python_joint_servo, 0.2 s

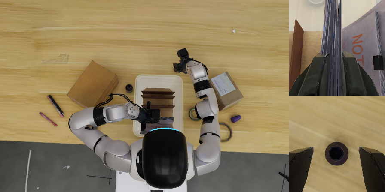R joints -64 -19 27 53 32 58 13, 446 -87 77, 54 24 -81, 41 -91 -1, 45. L joints -49 59 -44 -49 -68 65 -19, 167 12 130, 1 -66 -75, -100 1 -2, 10. Camera -42 50 1091, 30 2 -95, 3 -100 -1
right.servo_j([-1.115, -0.336, 0.476, 0.927, 0.560, 1.020, 0.229])
right.gripper.move(0.045)
left.servo_j([-0.853, 1.024, -0.767, -0.857, -1.192, 1.142, -0.340])
left.gripper.move(0.010)

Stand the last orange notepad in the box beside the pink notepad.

right.gripper.move(0.046)
left.servo_j([-0.760, 1.036, -0.831, -0.945, -1.062, 1.094, -0.278])
left.gripper.move(0.000)
